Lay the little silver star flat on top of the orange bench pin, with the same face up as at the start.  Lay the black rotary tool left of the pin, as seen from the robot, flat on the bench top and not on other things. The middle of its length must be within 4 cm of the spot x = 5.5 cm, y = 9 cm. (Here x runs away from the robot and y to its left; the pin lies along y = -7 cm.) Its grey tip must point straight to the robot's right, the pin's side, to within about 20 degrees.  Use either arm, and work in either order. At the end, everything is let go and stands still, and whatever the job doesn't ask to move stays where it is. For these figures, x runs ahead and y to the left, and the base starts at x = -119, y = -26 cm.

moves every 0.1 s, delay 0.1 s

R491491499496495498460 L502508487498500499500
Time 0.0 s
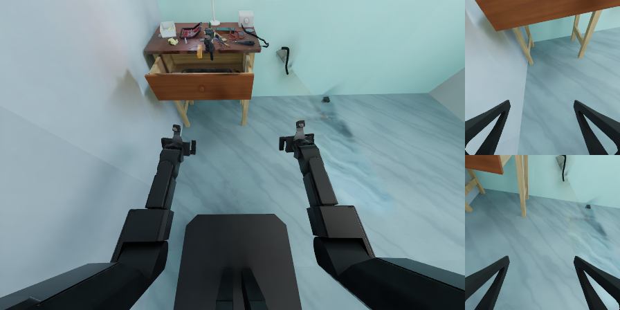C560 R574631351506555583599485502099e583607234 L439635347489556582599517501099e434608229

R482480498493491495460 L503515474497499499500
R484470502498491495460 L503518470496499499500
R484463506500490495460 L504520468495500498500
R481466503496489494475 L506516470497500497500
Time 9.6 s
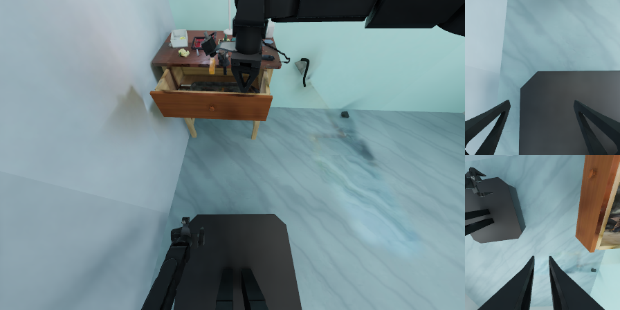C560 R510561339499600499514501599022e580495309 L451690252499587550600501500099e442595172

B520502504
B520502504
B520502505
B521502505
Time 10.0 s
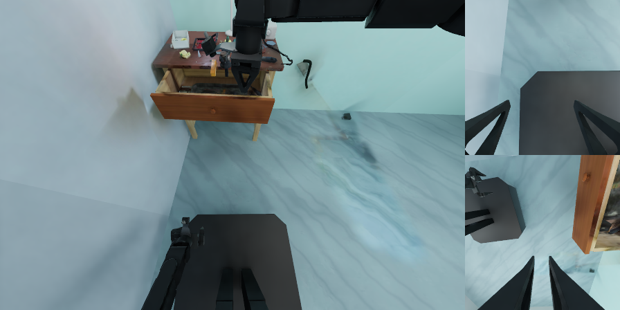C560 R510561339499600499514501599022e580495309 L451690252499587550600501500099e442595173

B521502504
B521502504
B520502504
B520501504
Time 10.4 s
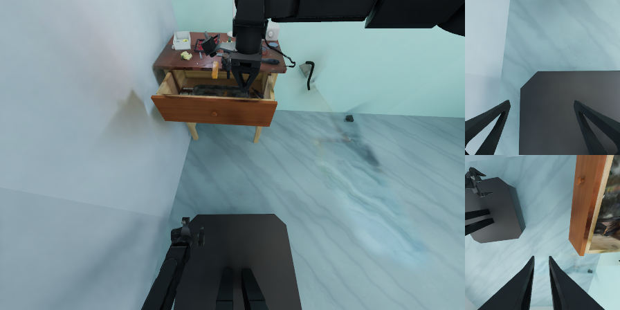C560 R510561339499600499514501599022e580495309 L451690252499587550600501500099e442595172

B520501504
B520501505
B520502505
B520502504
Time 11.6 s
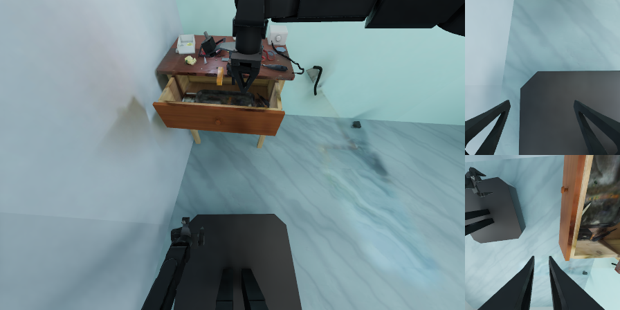C560 R510561339499600499514501599022e580495309 L451690252499587550600501500099e442595172

B520501504
B520502504
B520502504
B520502504
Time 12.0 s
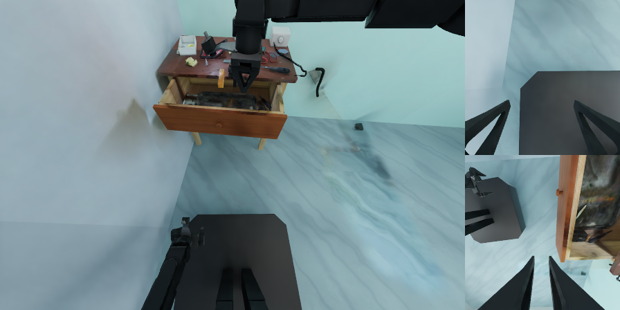C560 R510561339499600499514501599022e580495309 L451690252499587550600501500099e442595172

B520502505
B520502505
B521502504
B521502504
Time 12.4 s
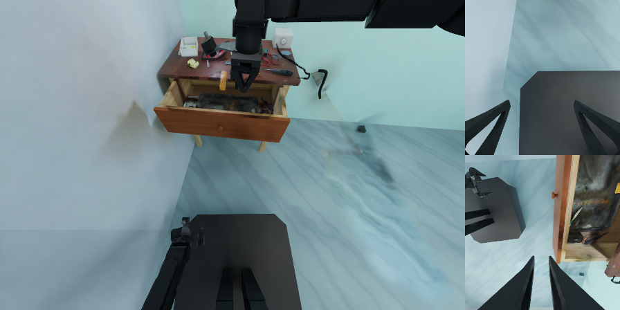C560 R510561339499600499514501599022e580495309 L451690252499587550600501500099e442595173

B521502504
B520501504
B520501504
B520501505
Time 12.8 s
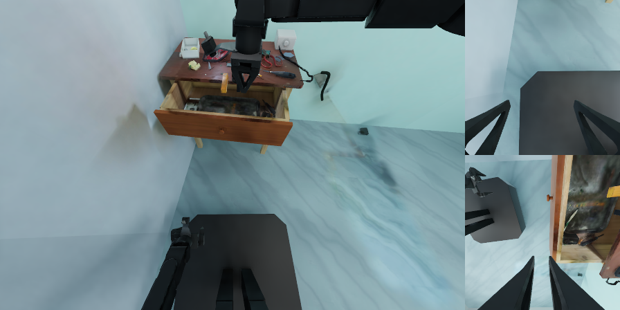C560 R510561339499600499514501599022e580495309 L451690252499587550600501500099e442595173

B520502505
B520502504
B520502504
B520502504
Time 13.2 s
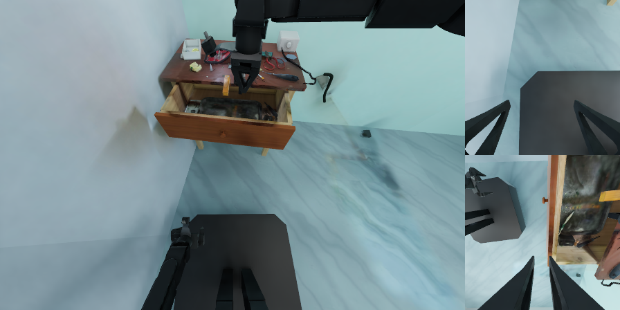C560 R510561339499600499514501599022e580495309 L451690252499587550600501500099e442595172

B520502504
B521502504
B521502504
B521501505
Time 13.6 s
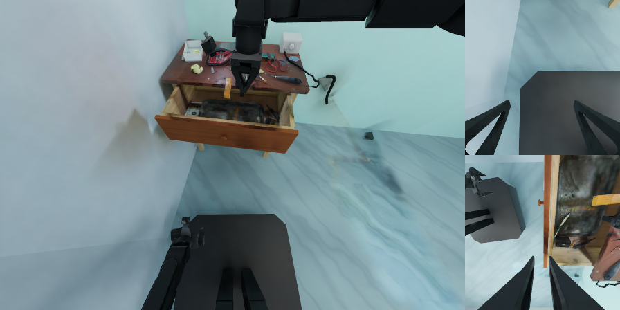C560 R510561339499600499514501599022e580495309 L451690252499587550600501500099e442595172

B521501505
B520501504
B520502504
B520502504
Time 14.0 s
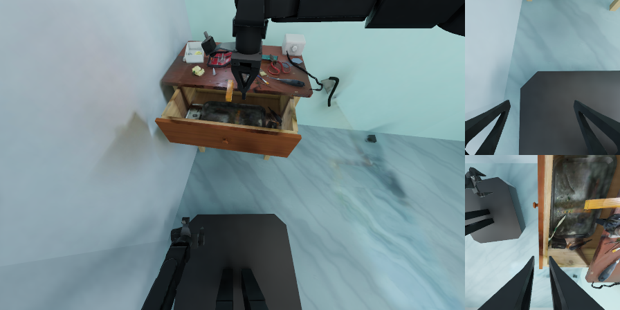C560 R510561339499600499514501599022e580495309 L451690252499587550600501500099e442595172

B520502504
B520502505
B520502504
B520502504
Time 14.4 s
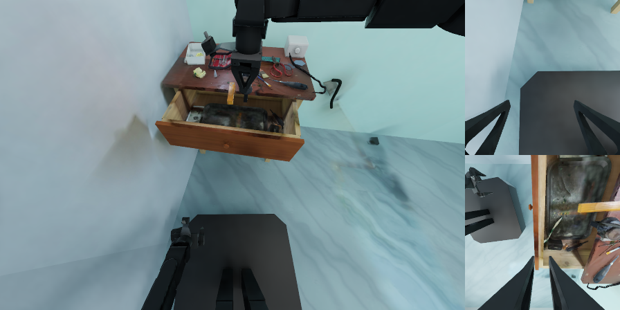C560 R510561339499600499514501599022e580495309 L451690252499587550600501500099e442595173

B520501504
B520501504
B521501505
B521502505
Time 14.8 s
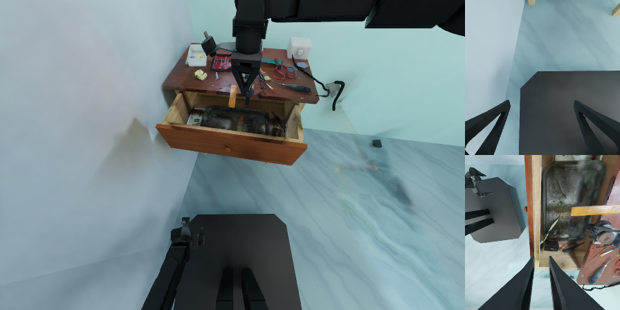C560 R510561339499600499514501599022e580495309 L451690252499587550600501500099e442595173

B521502504
B521502504
B520502504
B520502504
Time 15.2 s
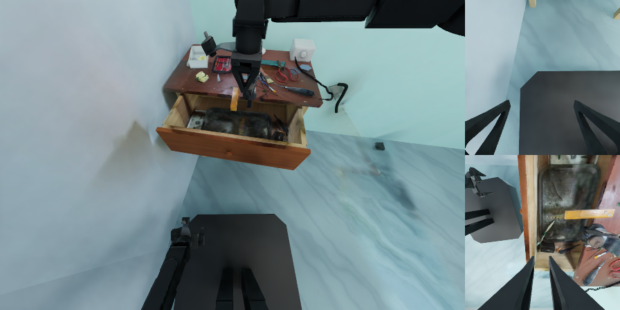C560 R510561339499600499514501599022e580495309 L451690252499587550600501500099e442595172

B520502504
B520501505
B520501505
B520501505
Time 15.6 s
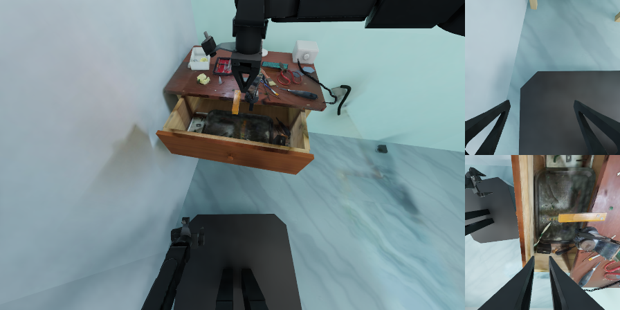C560 R510561339499600499514501599022e580495309 L451690252499587550600501500099e442595173

B520502504
B520502504
B521502504
B521502504
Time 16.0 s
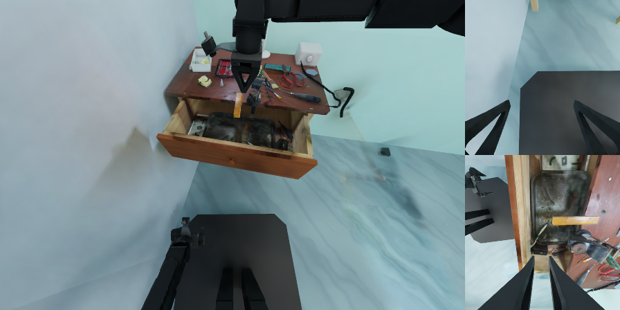C560 R510561339499600499514501599022e580495309 L451690252499587550600501500099e442595173

B521501504
B521501504
B520501504
B520502504
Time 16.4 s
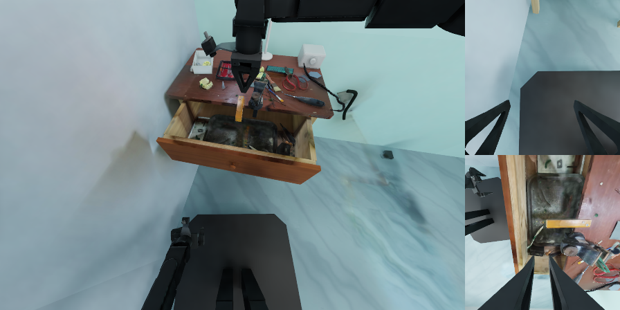C560 R510561339499600499514501599022e580495309 L451690252499587550600501500099e442595172

B520502505
B520502505
B520502505
B520502504
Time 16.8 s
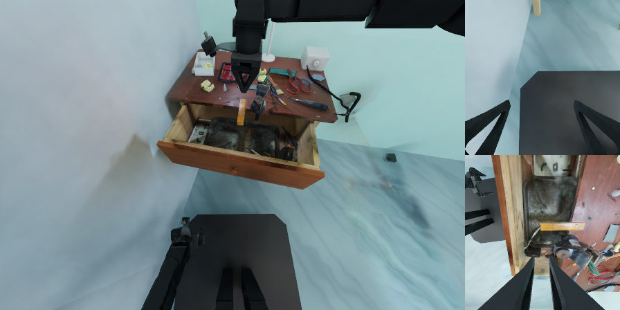C560 R510561339499600499514501599022e580495309 L451690252499587550600501500099e442595173

B520501504
B521501504
B521501504
B521502504
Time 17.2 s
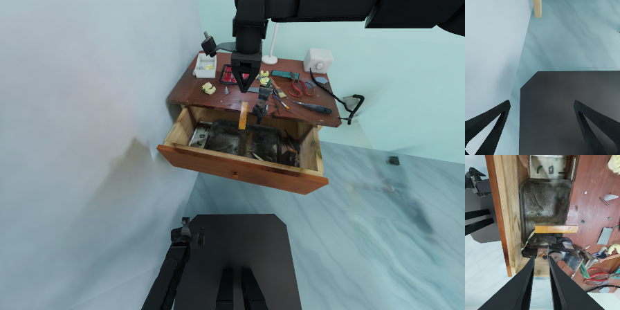C560 R510561339499600499514501599022e580495309 L451690252499587550600501500099e442595173

B521502504
B520502504
B520502504
B520501504
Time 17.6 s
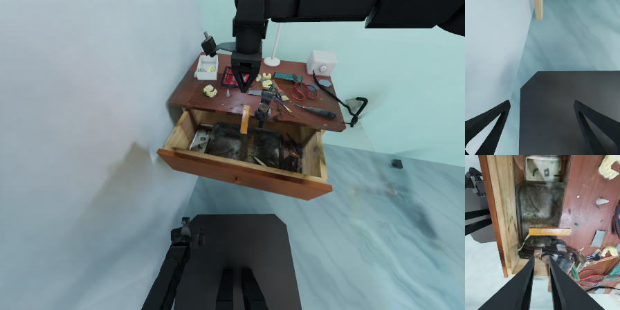C560 R510561339499600499514501599022e580495309 L451690252499587550600501500099e442595173

B520501505
B520501505
B520502504
B520502504
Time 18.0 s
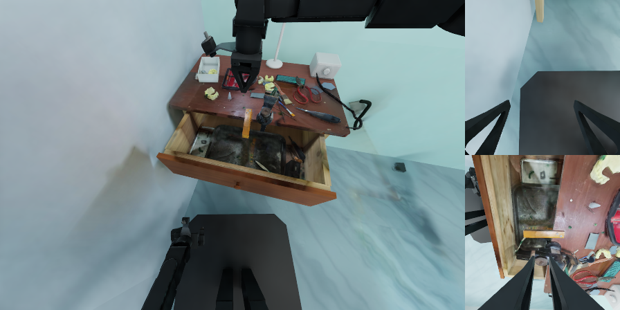C560 R510561339499600499514501599022e580495309 L451690252499587550600501500099e442595173

B520502504
B521502504
B521501504
B521501504
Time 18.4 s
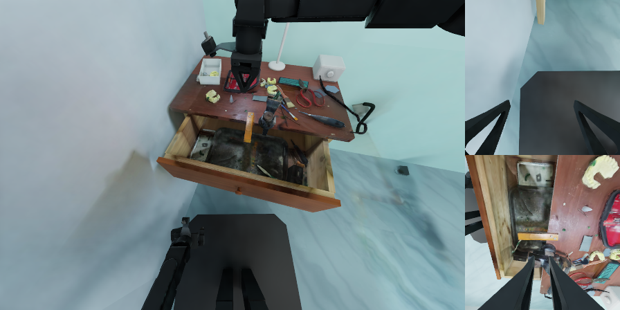C560 R510561339499600499514501599022e580495309 L451690252499587550600501501099e442595173

B521501505
B520502505
B520502505
B520502504
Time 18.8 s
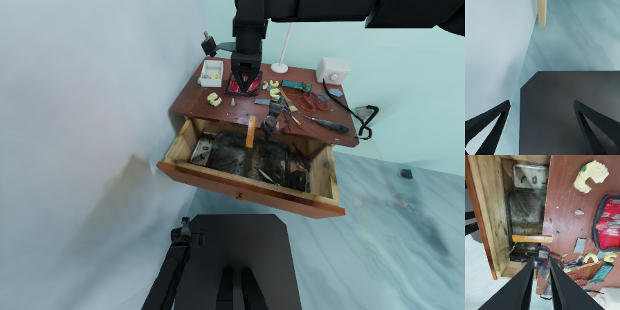C560 R510561339499600499514501599022e580495309 L451690252499587550600501501099e442595173

B520502504
B520501504
B520501504
B521501504
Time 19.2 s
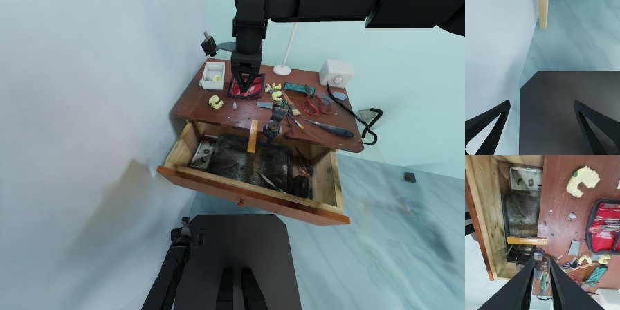C560 R510561339499600499514501599022e580495309 L451690252499587550600501501099e442595173

B521501504
B521502504
B521502504
B520502504
